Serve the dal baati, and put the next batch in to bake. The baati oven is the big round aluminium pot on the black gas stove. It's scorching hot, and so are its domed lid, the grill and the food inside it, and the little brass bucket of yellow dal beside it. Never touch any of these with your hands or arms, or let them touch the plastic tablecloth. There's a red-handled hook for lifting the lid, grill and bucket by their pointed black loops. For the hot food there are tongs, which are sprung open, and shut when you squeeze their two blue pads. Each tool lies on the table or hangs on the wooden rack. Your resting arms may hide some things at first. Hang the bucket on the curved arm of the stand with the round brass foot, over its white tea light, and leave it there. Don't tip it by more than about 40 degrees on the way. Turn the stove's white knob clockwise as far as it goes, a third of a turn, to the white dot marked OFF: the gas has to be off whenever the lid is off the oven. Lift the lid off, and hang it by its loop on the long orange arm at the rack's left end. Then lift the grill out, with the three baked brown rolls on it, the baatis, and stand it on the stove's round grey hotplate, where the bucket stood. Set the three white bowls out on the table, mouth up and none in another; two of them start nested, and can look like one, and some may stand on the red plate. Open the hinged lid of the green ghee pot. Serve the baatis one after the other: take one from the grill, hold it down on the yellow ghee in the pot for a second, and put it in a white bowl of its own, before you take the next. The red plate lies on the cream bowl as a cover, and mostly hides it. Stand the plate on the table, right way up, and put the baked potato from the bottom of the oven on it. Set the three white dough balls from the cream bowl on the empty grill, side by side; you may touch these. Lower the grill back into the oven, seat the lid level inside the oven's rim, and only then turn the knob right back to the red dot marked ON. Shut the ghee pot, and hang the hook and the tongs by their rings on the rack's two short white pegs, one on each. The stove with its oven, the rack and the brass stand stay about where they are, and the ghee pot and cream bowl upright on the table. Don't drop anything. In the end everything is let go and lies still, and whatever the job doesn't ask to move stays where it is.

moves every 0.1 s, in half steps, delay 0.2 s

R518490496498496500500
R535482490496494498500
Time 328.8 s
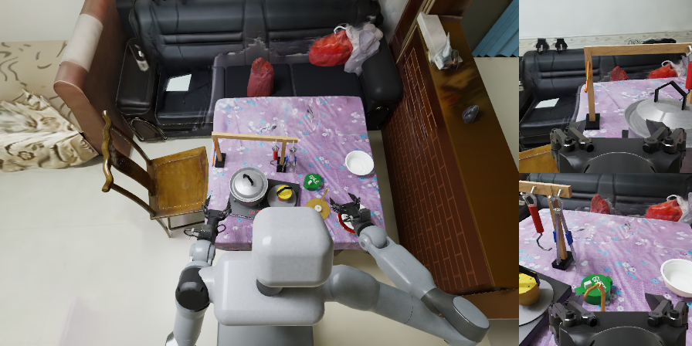C563 R586816388482556581597496524090e637734249 L451816386513526596599500487089e428796227

R577462485492492497500
R596450478490488497500
R619440484491490495500
R616444480489488495500
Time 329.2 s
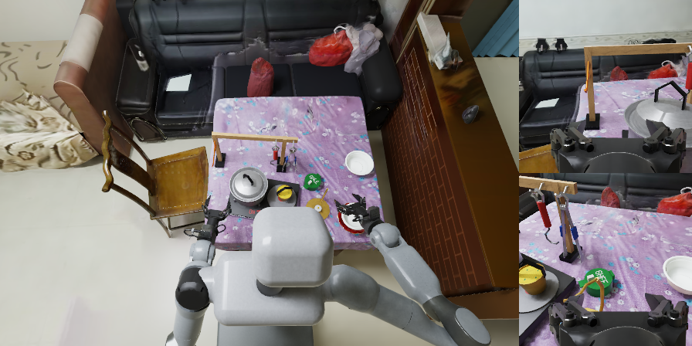C563 R595810384474561575594498534090e634733242 L451816386513526596599500487089e428796227

R593454487494492497500
R571468491496496497500
R535488494e502478502
R516496500e502482502
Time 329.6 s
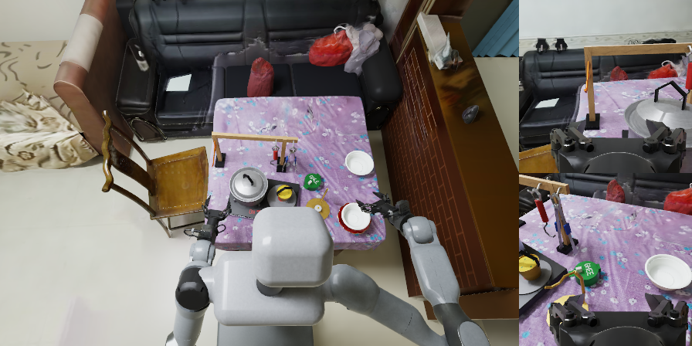C563 R612801380469566568591499542090e632731238 L451816386513526596599500487089e428796227

hold
hold
hold
hold
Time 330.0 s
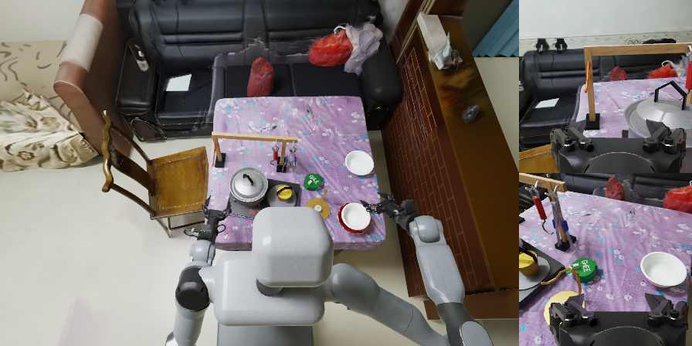C563 R614801380470567568591499542090e632729238 L451816386513526596599500487089e427796228

L507496507499504512460
L512494515499510522460
L525482527499518538470
L533480536498522553489e411516583
L539470542499526559500e402512607
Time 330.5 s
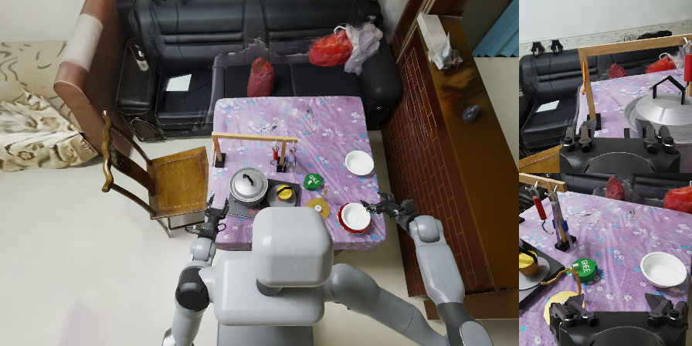C563 R614801380470567568591499542090e632729238 L453817388514531594597516480051e420797235

L543470541497528561500
L545466539499530561500
L545464539499532561500
L541468535498530563500e577560585
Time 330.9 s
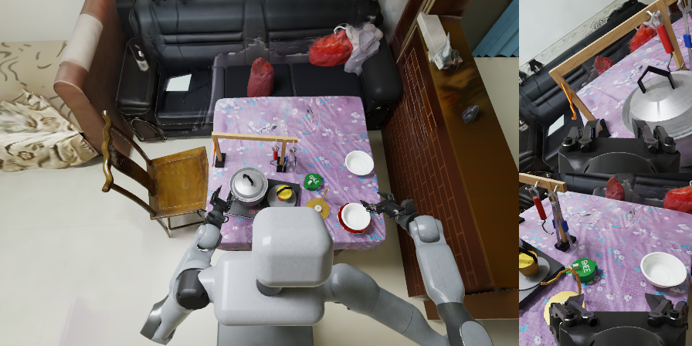C563 R614801380470567568591499542090e632729238 L459812396517539591574555462049e408801255

L537458540498532569500e515532623
L545452535498536565500e463502647
L544450531499536559500
L544460527499538559500
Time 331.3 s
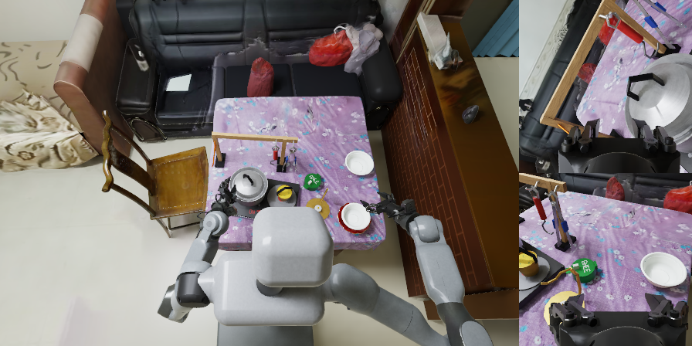C563 R614801380470567568591499542090e632729238 L466806402517550585532579448049e413807275

L546462529499540559500e493478628
L546470531499540557500e518482613
L552478530498540553500
L552488534499542555500
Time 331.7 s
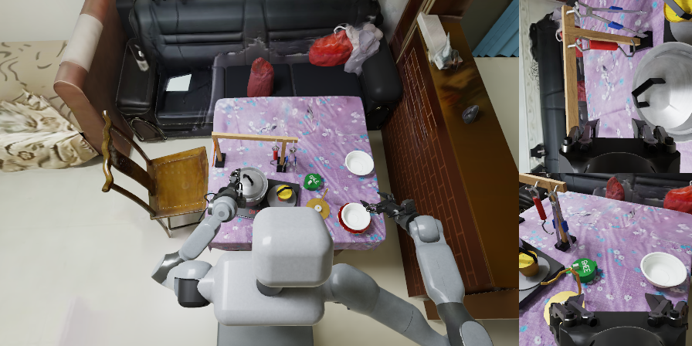C563 R614801380470567568591499542090e632729238 L474798407517559579481581444049e407802302

L557494535498542553500
L561506539496544551500
L562514543496546551500e508436598
L560522549498546551500e507428594
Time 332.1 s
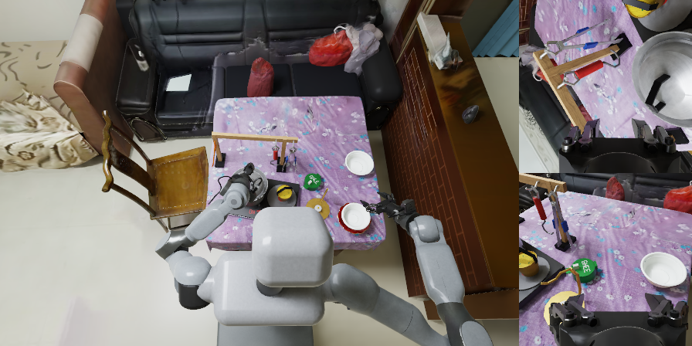C563 R614801380470567568591499542090e632729238 L486796414517567572436563457049e410793323

L557526554498548551500
L561536555496548549500
L562538559496548547500
L560544559495548545500e535426572
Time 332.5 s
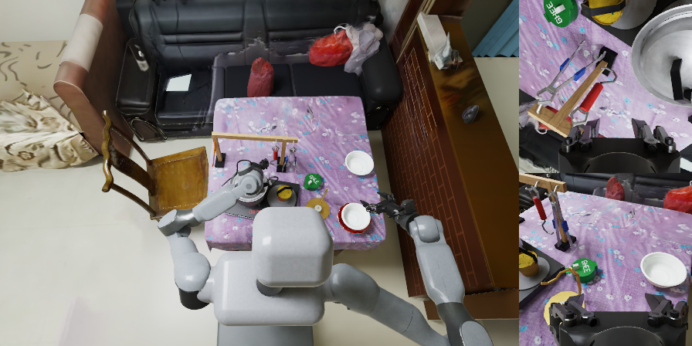C563 R614801380470567568591499542090e632729238 L499801425517574565407534485049e415780341

L554544562497544543500e537414570
L534534550498532534500
L525526537497524525500
L510514519499512512500e511464521
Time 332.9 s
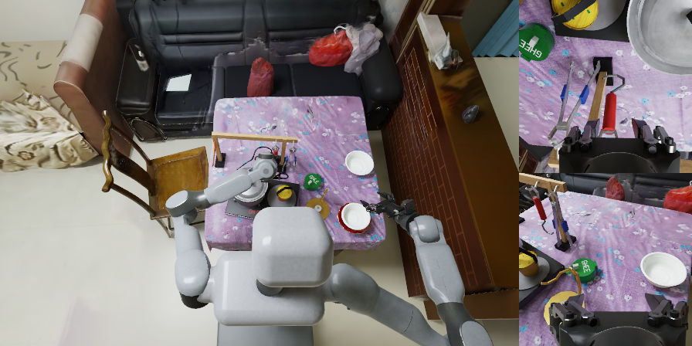C563 R614801380470567568591499542090e632729238 L512808436514580558402505517049e422768353

L499504508e497474512
L496500502
hold
hold
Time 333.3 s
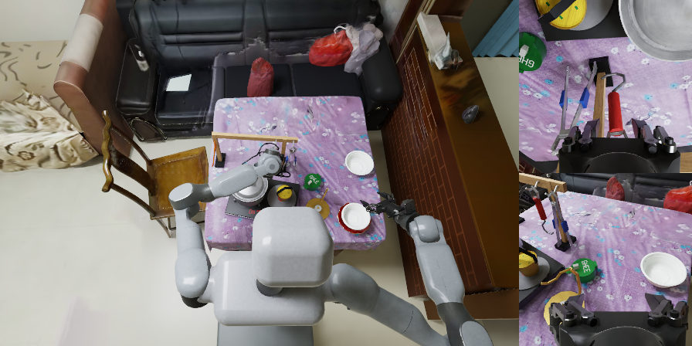C563 R614801380470567568591499542090e632729238 L513810439513581557402500522049e425763356

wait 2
L501514508
L504528518500502500500
L505540522e505478511
L507544523498502500500e506472513
L501534524
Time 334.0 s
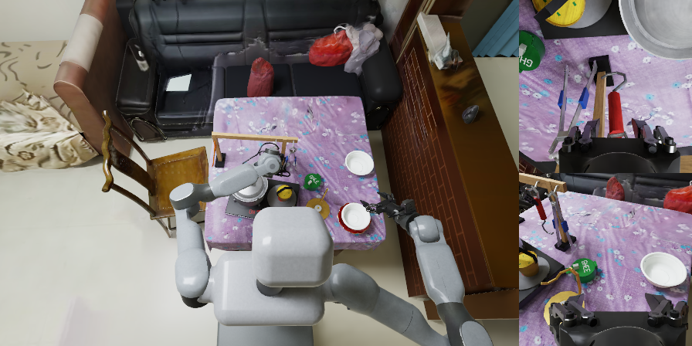C563 R614801380470567568591499542090e632729238 L515815441514581557403501523049e425762357

L501528522
L501516510500500502460
L500506502500500500460e503488506
L502502500500500500463e498488504
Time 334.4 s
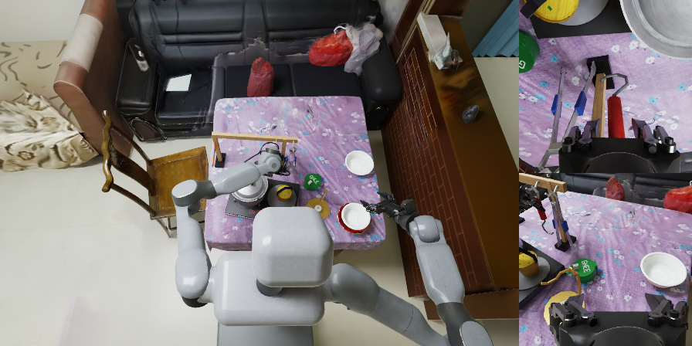C563 R614801380470567568591499542090e632729238 L515820445514581556403501523030e427759358

L500500500500500502479
L500500500500500500479
L502500500500500500479
hold
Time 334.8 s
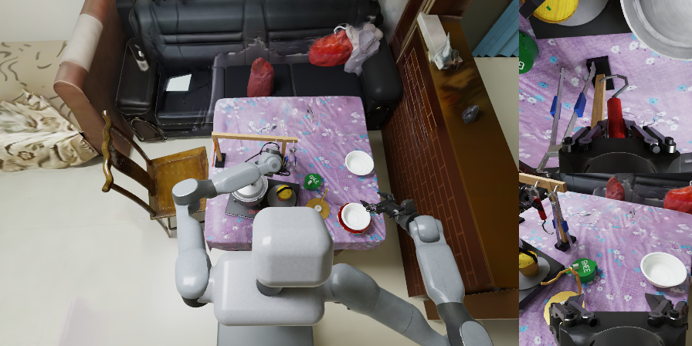C563 R614801380470567568591499542090e632729238 L515820445514581556403500523023e427758359

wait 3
L500490500
L500480500
L499476494
L495478489e482472504
L494482481e478470505
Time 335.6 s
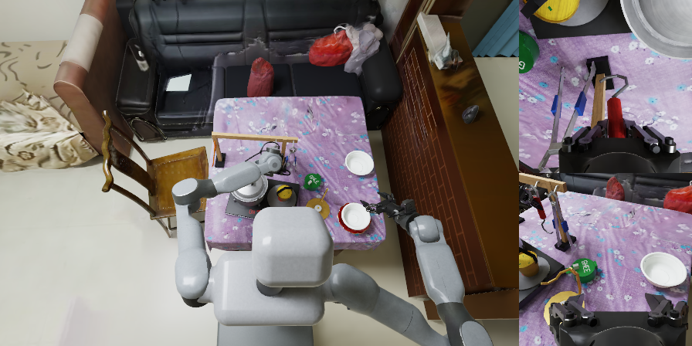C563 R614801380470567568591499542090e632729238 L515818445513582556403500523023e426757359

L493482477
L498486470
L499486474
L499488478
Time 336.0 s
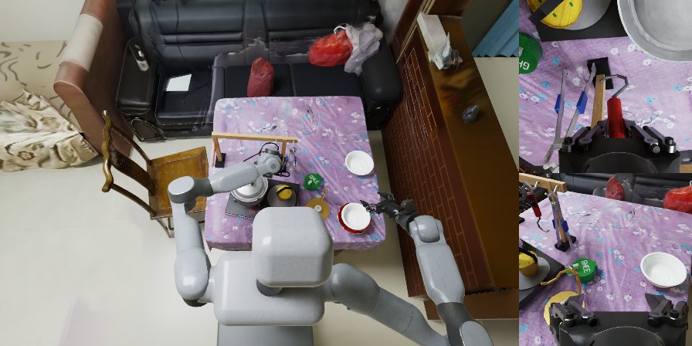C563 R614801380470567568591499542090e632729238 L514815440513582556403500523023e423754359

L501490488e490482503
L501492490e492480503
L497492490
L498496484
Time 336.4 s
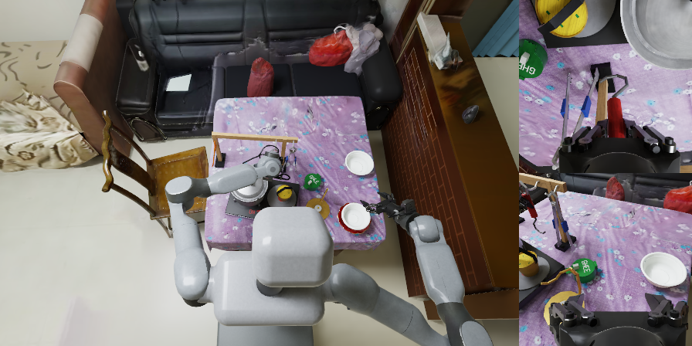C563 R614801380470567568591499542090e632729238 L514813437514581556403501523023e422752359

L500494484
L498494484
L499496492
hold
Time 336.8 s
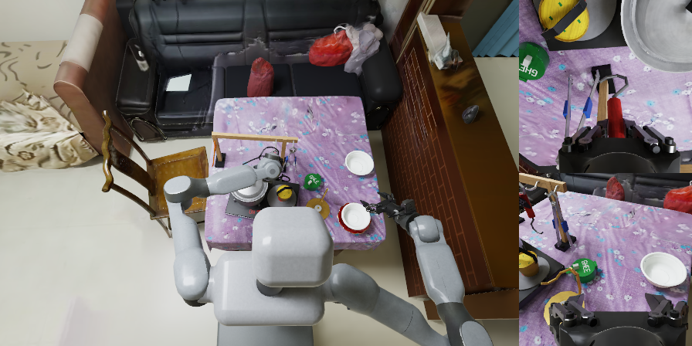C563 R614801380470567568591499542090e632729238 L513812434514581556403500523023e421751359

hold
hold
L503498494500512500490
L506498487500524500490
L506496479502540502490
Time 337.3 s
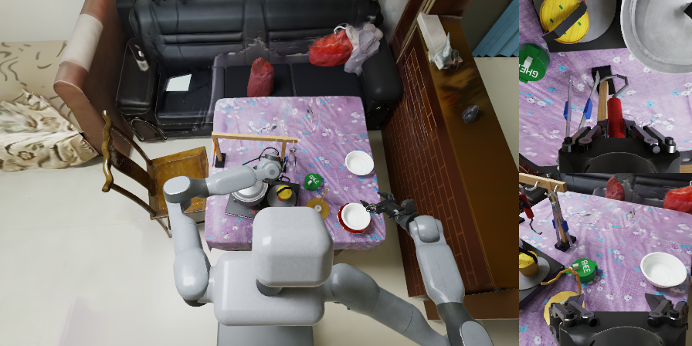C563 R614801380470567568591499542090e632729238 L515812433516582555404501527023e418750358

L513496470502552504490
L512494464500558504490e453434492
L514494462500562504490e459420495
L506492469505564505490
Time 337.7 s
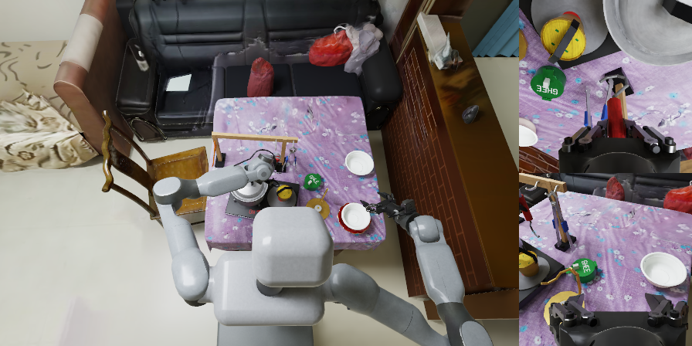C563 R614801380470567568591499542090e632729238 L519811427535581546420500560023e411745356

L508498465502562504490
L504500469500558504490e498426502
L505498475502556504490e513418508
L498498486505542505490
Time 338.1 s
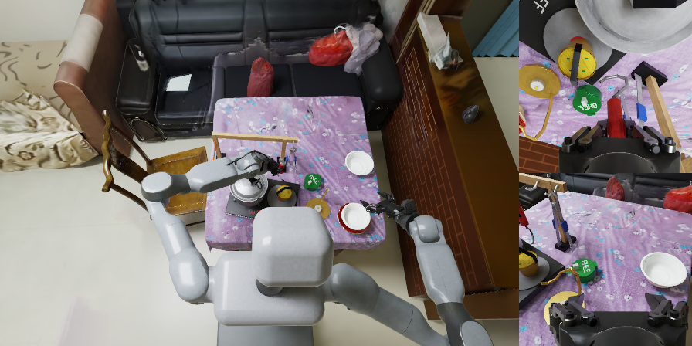C563 R614801380470567568591499542090e632729238 L524810418552581527456498590023e406732356

L497500490502528504490
L500502496500514502490
L498500504e506488503
hold
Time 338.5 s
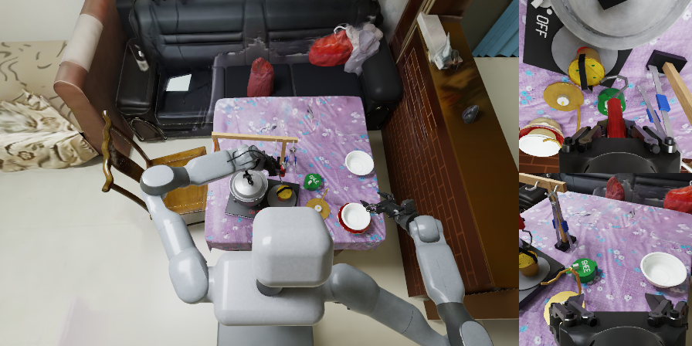C563 R614801380470567568591499542090e632729238 L525809416555582516478496598023e408723357

hold
hold
hold
L504502485
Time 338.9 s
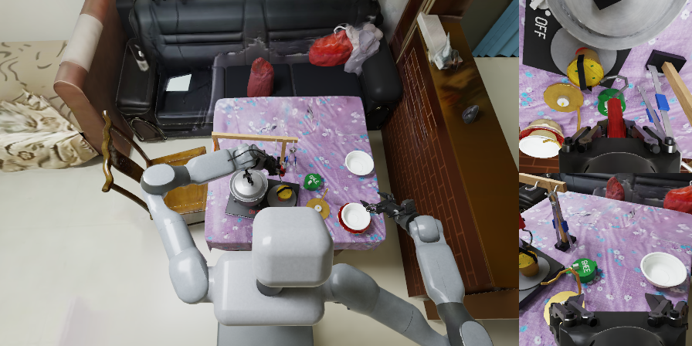C563 R614801380470567568591499542090e632729238 L525809416555582516478496597023e408722357

L509502471502502500490
L513500454
L514500450500504500490e500482498
L518496447500506500490e504474500
L514494452500506502490
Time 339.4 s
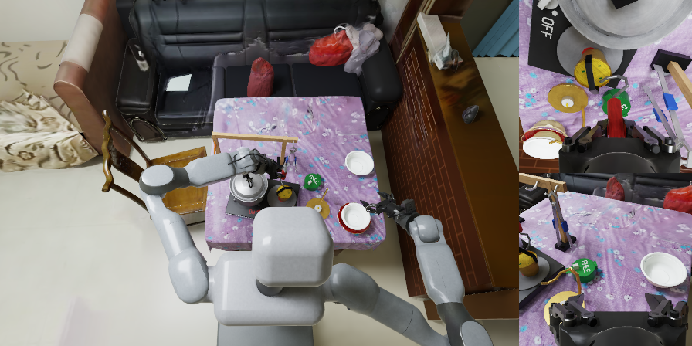C563 R614801380470567568591499542090e632729238 L527809408555582516480495598023e408720356

L510484467
L506474481
L502466496e502464496
L502466500e505458495
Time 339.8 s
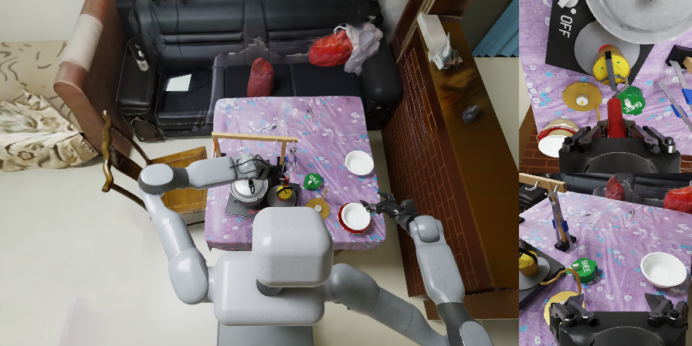C563 R614801380470567568591499542090e632729238 L529806402555582514482495598023e408715356

L498464500
L500456498
L502452500
L504452503e505456489
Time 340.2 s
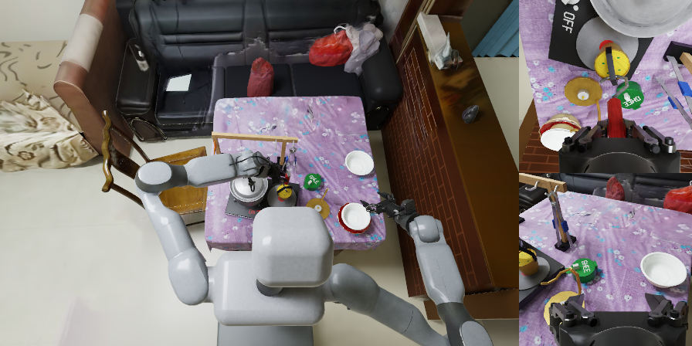C563 R614801380470567568591499542090e632729238 L528800402554583514482495598023e408710355

L504472502e505466493
L500490500
hold
hold
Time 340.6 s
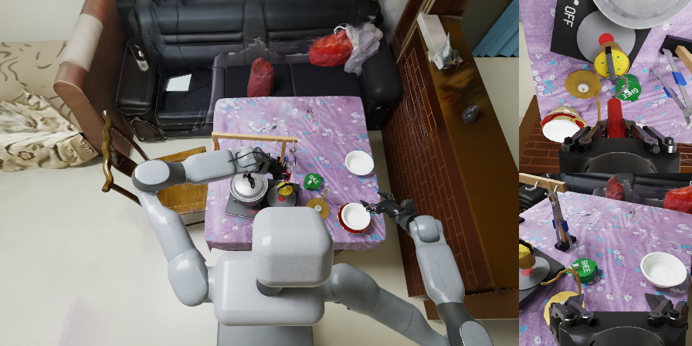C563 R614801380470567568591499542090e632729238 L529794402555582514482495598023e409705354

hold
hold
hold
hold
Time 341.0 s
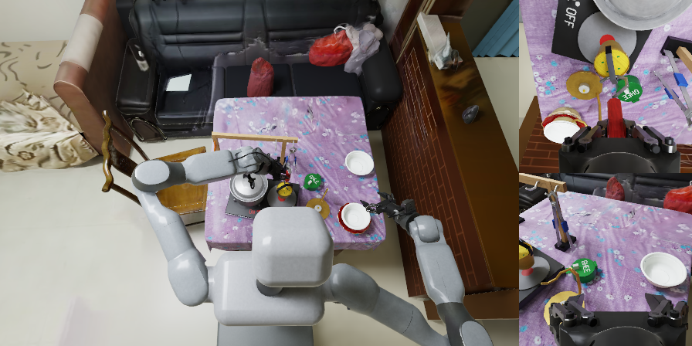C563 R614801380470567568591499542090e632729238 L529795402555582514482495598023e409705354

hold
hold
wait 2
L513498492502510500490
L524498483502518500490
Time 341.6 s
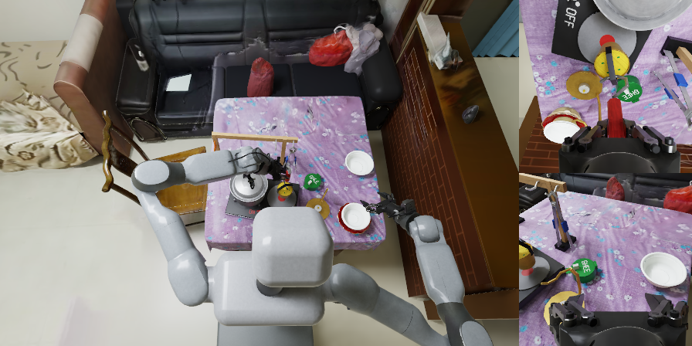C563 R614801380470567568591499542090e632729238 L529794402555582514482495598023e409705354

L537500471500526500490
L540500467500532500490e544482515
L544502464500534502490e550482516
L544502466500536502490
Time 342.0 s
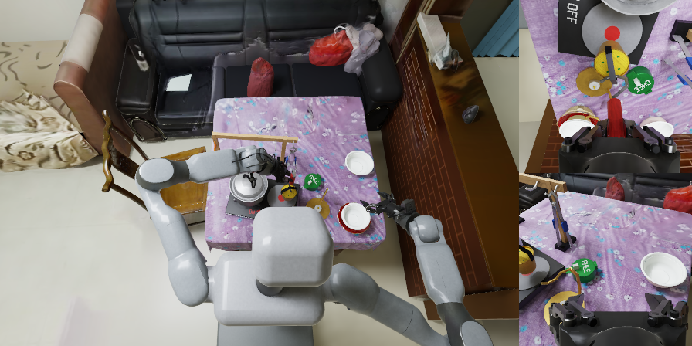C563 R614801380470567568591499542090e632729238 L536794395558582504501495600023e414703356

L546502464500536500490
L544502466500534502490
L544502466500534502490
L543500471500532500490e547522519
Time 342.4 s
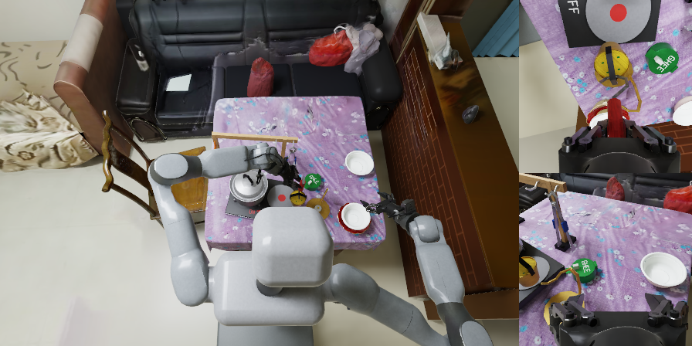C563 R614801380470567568591499542090e632729238 L546794387556582489528494596023e424702359

L530500484500520500490e526526515
L527498487498516498490
L524498485498518500490
L525500487500514500490
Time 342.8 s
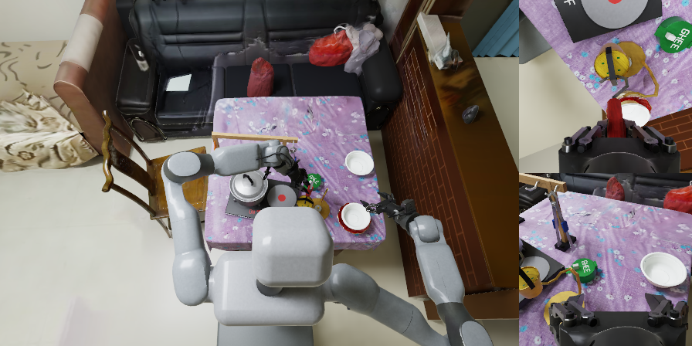C563 R614801380470567568591499542090e632729238 L553793381553582478545494589023e432705362

L521500491500512500490e517522508
L513500492500508500490e507528509
L513500492498506498490
L513498490498508500490
